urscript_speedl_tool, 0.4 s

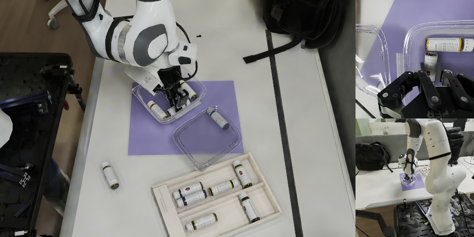R -9 849 566, 15 96 -25, -58 29 76, 28. Camera 878, 0 85 53, 100 0 0

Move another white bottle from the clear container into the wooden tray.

speedl(in_tool([0.000, 0.000, 0.006, 0.00, -0.01, -0.01]), a=5)
rq_move(176)
